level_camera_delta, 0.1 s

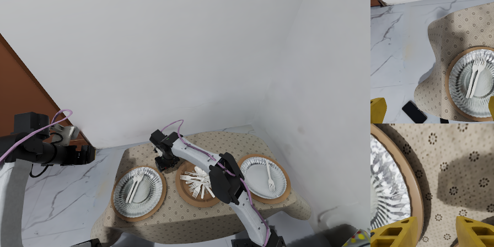R -113 728 387, -23 97 6, 81 16 56, 35. L -403 492 305, -4 88 46, 100 1 8, 94. Camera 795, -1 73 69, 100 2 0

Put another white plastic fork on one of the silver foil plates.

R554483497503468484499 L500500500500500500501
